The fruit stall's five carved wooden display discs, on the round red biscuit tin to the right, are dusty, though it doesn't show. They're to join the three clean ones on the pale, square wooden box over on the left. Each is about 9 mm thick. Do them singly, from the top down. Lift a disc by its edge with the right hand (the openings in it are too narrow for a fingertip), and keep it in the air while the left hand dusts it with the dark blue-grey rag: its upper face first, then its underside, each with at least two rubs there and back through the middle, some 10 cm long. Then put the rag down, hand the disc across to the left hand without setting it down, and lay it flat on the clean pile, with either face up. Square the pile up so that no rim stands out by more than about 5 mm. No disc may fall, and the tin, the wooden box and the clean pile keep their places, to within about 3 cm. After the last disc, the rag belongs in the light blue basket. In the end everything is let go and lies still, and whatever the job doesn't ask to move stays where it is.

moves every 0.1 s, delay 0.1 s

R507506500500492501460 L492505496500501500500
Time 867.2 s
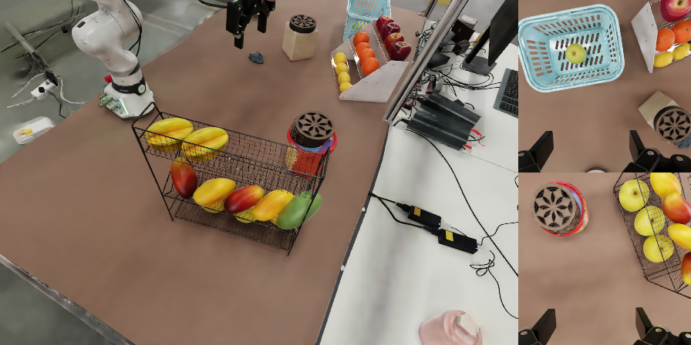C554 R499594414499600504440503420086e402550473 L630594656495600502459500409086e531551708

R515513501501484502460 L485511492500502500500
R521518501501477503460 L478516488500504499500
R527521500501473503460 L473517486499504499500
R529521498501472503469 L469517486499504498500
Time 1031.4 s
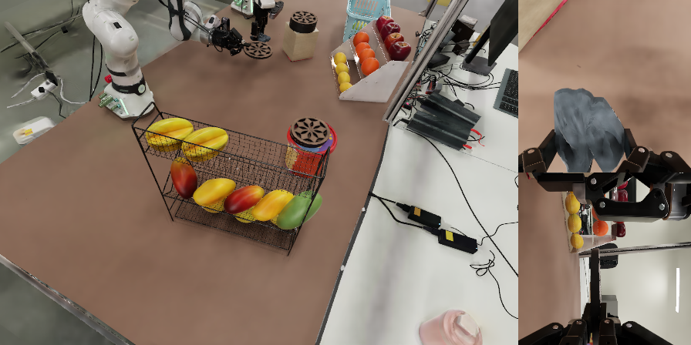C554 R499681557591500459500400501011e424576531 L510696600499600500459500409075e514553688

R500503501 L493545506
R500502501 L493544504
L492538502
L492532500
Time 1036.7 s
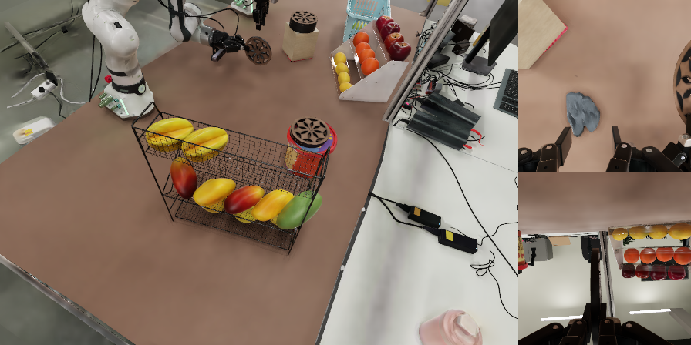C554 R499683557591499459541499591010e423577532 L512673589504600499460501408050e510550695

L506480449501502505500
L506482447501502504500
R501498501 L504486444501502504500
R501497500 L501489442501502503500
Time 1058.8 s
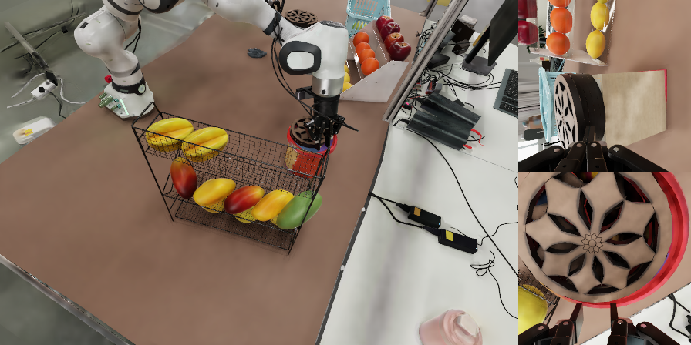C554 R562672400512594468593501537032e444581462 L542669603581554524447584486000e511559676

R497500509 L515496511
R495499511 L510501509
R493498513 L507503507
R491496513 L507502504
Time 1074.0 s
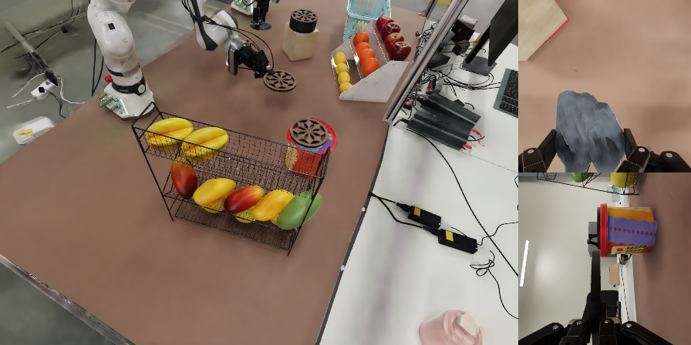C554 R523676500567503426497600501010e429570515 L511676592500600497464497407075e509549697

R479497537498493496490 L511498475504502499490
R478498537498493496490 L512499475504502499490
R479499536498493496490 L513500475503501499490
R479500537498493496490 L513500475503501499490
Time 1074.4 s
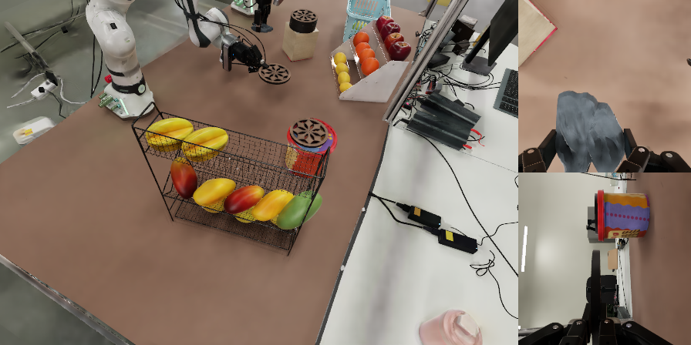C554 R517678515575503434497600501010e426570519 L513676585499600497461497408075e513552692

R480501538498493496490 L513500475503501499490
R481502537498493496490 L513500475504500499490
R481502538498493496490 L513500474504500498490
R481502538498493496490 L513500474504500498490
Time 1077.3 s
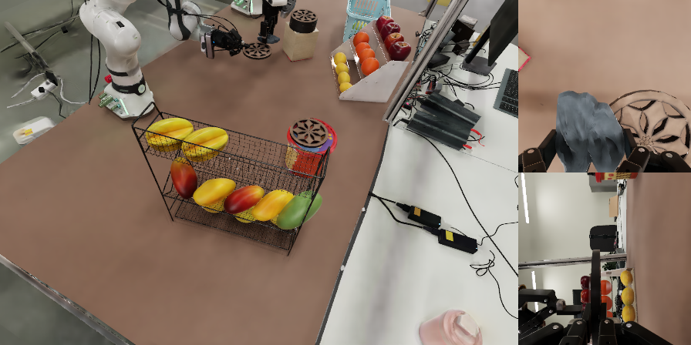C554 R498682557591499459500600499010e420575533 L520677566500600500459500409075e523561676

hold
hold
hold
hold
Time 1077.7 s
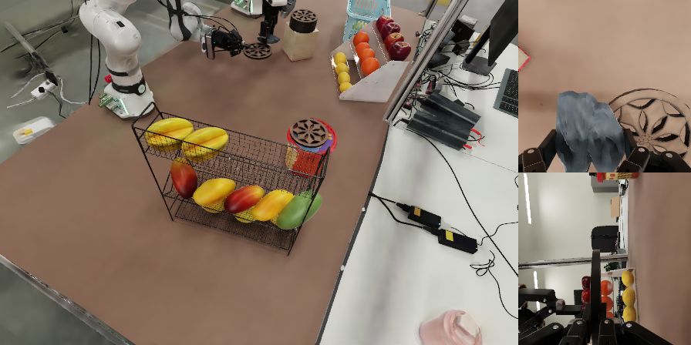C554 R499682557591499458501600499010e420576534 L520677566500600500459500409075e523561676

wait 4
L499514502
L498529503
L497534503
L491531488
L485521472
L481513459
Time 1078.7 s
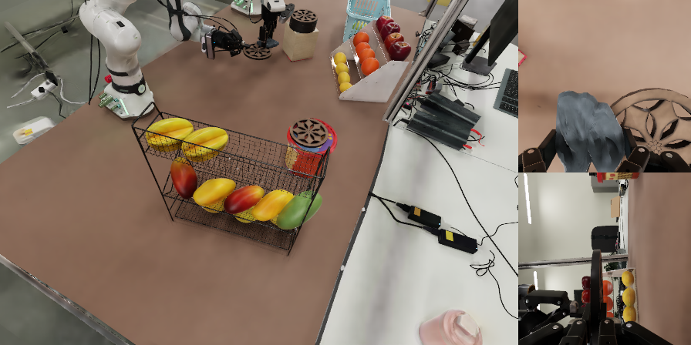C554 R499682556591499458501600499011e420576534 L519683566500600500458501409075e524564672

L477510450
L477510448
L479511448
L480511448
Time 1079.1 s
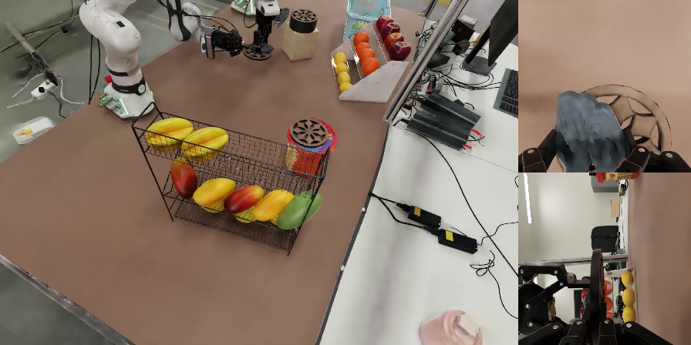C554 R499682556591499458501600499011e420576534 L512683553500600498458498409075e523570665

L481512447
L481513447
L485513456
L497514482
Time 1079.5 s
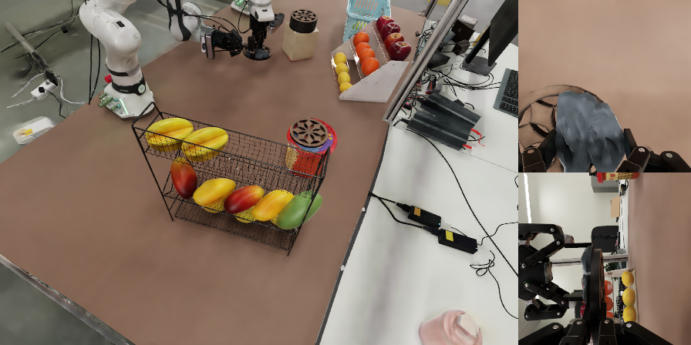C554 R499682556591499458501600499010e420576534 L506682540500600498457498410075e521578657

L509514508
L519513529
L524512542
R500498500 L525510552
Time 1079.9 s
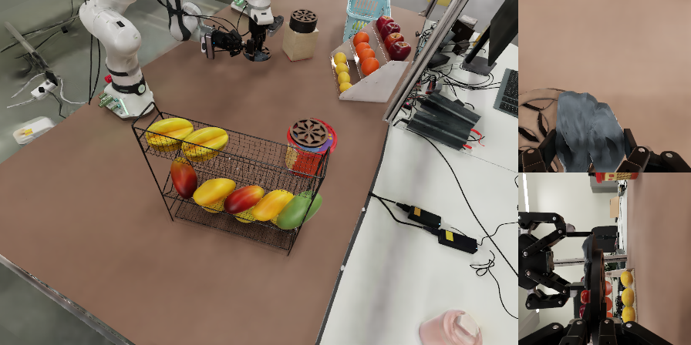C554 R498683557591500458500600499011e420576534 L508684541501600499459499409075e521579656

R500497499 L523509559
R500497499 L520508563
R500498499 L518508565
R500498498 L517508566
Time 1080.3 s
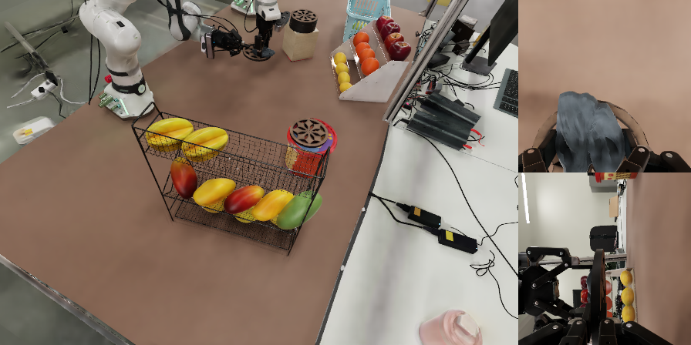C554 R498682557591500459500600500011e420576534 L516684553502600499459500409075e523571664

R500498498 L512508556
R500498498 L499508529
R500499498 L487509502
L477509480501501503490
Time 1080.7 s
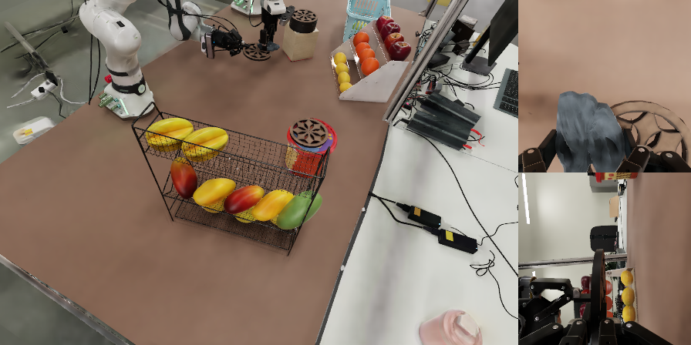C554 R498682557591499458500600499011e420576534 L520683562503600499459500409075e524566670

L472510466501501503490
L471511457502500503490
L473513452502499502490
R500502501 L477514449
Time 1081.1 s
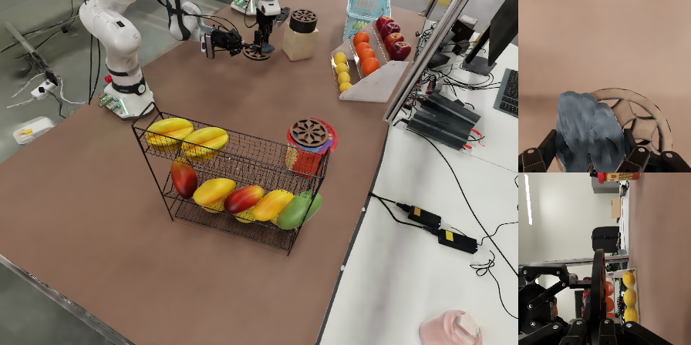C554 R498681556591498458501600499011e420576534 L512682553501600498458499409075e522570665

R500502501 L479514447
R500502502 L479514447
R501502502 L484514455
R501502502 L496514482
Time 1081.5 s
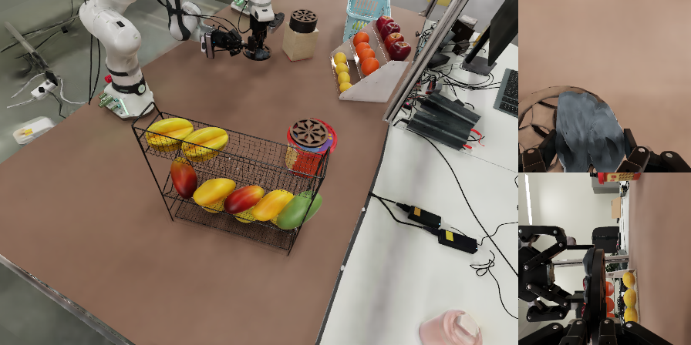C554 R498681556591499458501600499011e420576534 L506682540501600498458499409075e521578657

R501502502 L508514508
R501501502 L518514529
L523512542
L525511552
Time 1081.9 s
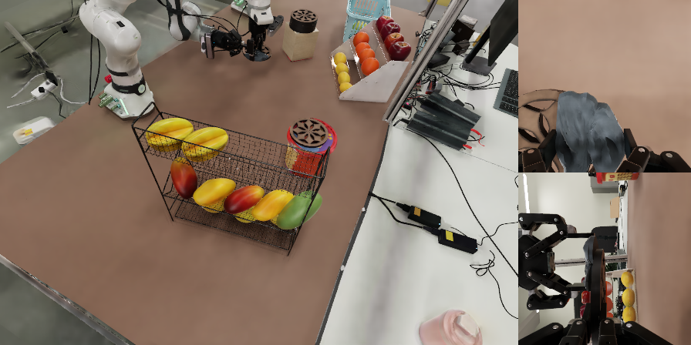C554 R498682556591500458500600499011e420576534 L509683541501600499459499409075e521579656

L523510559
R501498501 L520509563
R501498500 L517509565
L516508566501501503490
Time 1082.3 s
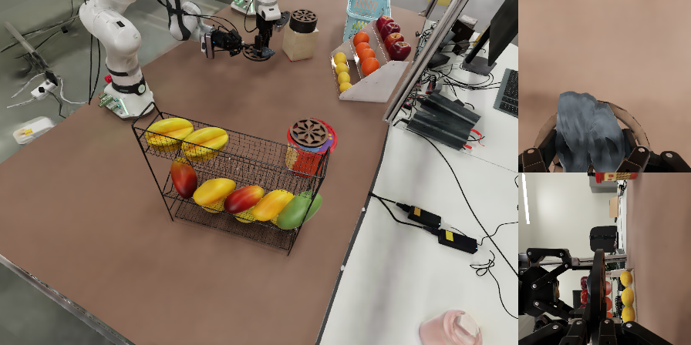C554 R498682557591500458500600499011e420576534 L516684551502600499460500409075e523572663

L512508557501501503490
L500509530
L487509502
L477509480
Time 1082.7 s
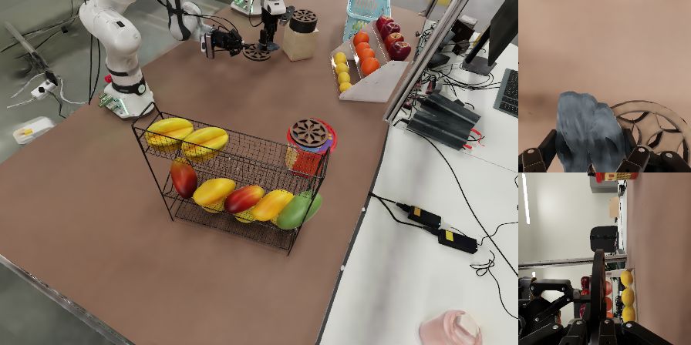C554 R498682557591500458500600499011e420576534 L520683562502600499459500409075e523566670

L472510466
L470511456
R500502501 L473513452502499502490
R500502501 L476514449
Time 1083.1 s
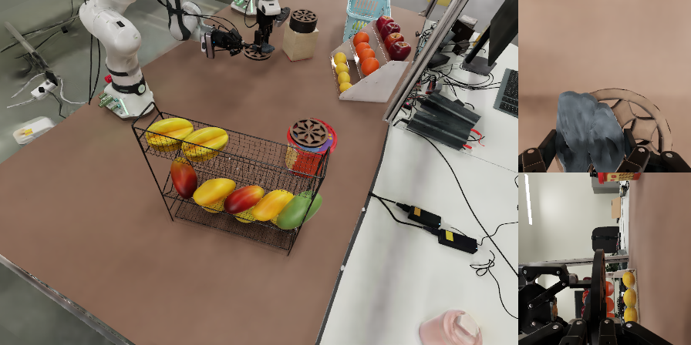C554 R498681556591499458501600499011e420576534 L512682553501600498458498409075e522570665

R500503501 L479514448
R500503501 L480515447
R500503501 L484515455
R500503501521499491490 L490501468
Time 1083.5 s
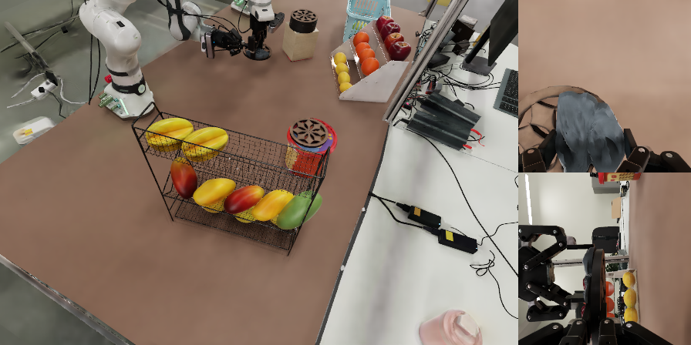C554 R498681556591499458501600499011e420576534 L506682540500600498458499409075e520578657

R500502501542499482490 L495488480
R500503500558499475490 L499473487
R499504499566499471490 L500461490
R499506499549499479490 L498469493
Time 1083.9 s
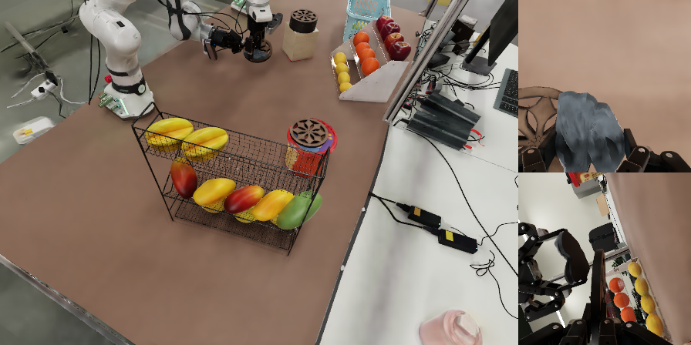C554 R499681557591498458521588542010e420575534 L505676535501600498458499409075e518582653

R498506499551499479490 L496468496
R498507498557499476490 L494468498
R498507498566499472490 L494472499502500502490
R498507498570499470490 L494476500502500502490
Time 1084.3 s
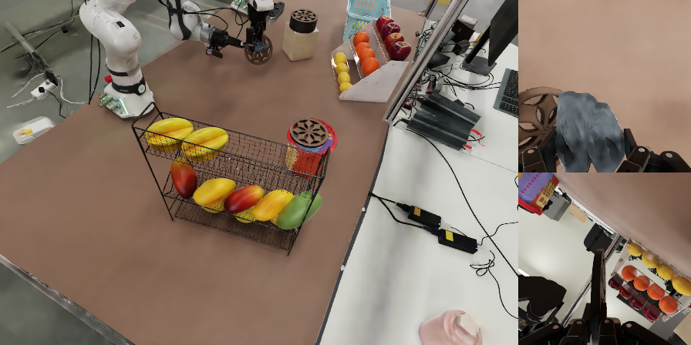C554 R499681557591498459537547580010e420575533 L506666534502600498459499409075e517581654

R498507498572499470490 L494488501502501503490
R497507497572499469490 L494499502502501503490
R497508497573499469490 L494512504503501503490
R497508497573500469490 L495521505503501503490
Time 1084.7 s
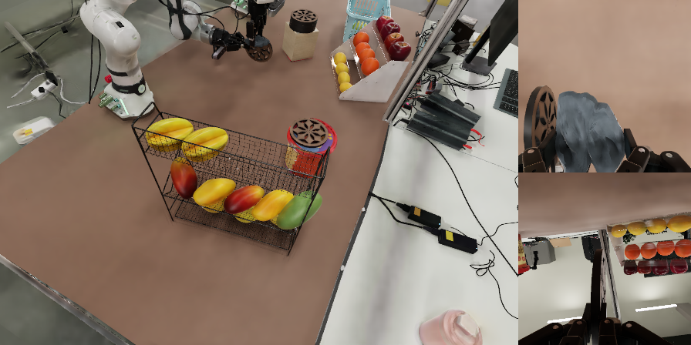C554 R499681558591499459539472588010e421575533 L506662533503600498459499409075e516581654

R497508497568500471490 L495529506503501503490
R497507497560500474490 L496533506502501503490
R497507497550499478490 L497532505
R497507497536499484490 L499525502
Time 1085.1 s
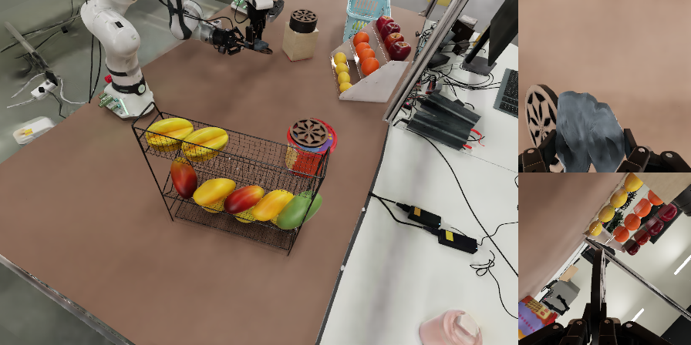C554 R500680558591500459523418552010e421575532 L505669535502600501459502409075e517582653

R497508497530500487490 L500521501
R496508497527500489490 L500518501
R496508497526500490490 L499518500
R497509497525500490490 L499518500
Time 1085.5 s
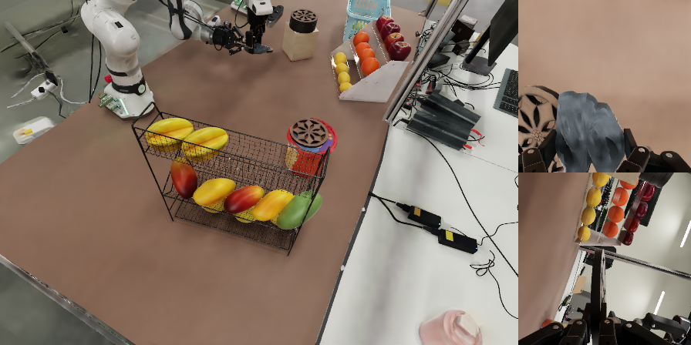C554 R500680558591500459512405528010e421575532 L505673536502600501458502409075e517582653

R497508497524500490490 L499519500
R497508497524500490490 L499519499
R497508497519500492490 L499517499
R497509497512500495490 L499513499
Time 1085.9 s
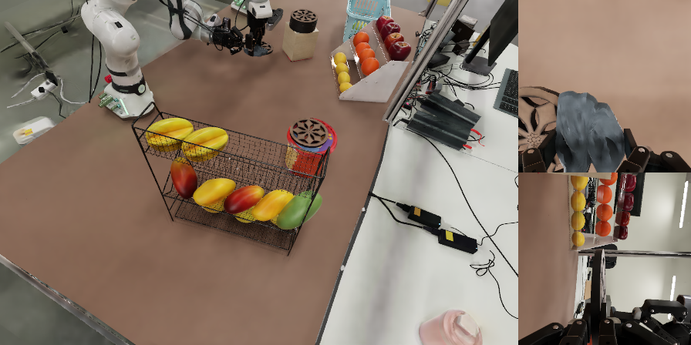C554 R500680558591500459503400507010e422575532 L505676536502600501458502409075e517583652

R497509497507500498490 L499510499
R497509497504499499490 L499509499
R497510498503499500490 L500508499
R496510497503500500490 L500508499
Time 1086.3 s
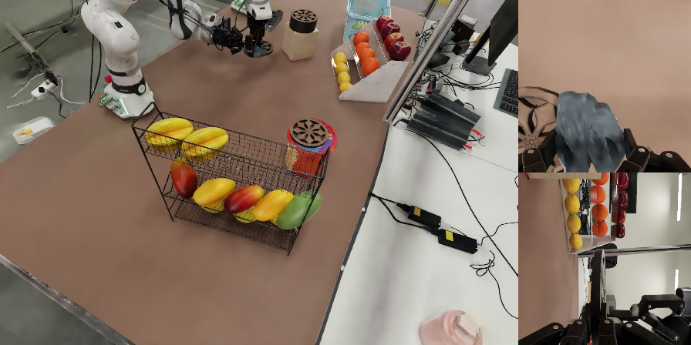C554 R500680558591499459500400502010e422575532 L505676536502600501458501409075e517583652

R497509497 L499507500
R498506498 L499505500
R499503499 L498503500
hold
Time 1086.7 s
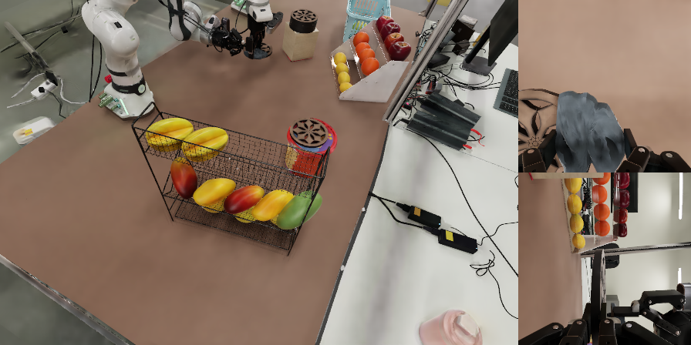C554 R499682557591501459501400500010e423576532 L505678536501600500459500409075e518583652

hold
hold
hold
hold
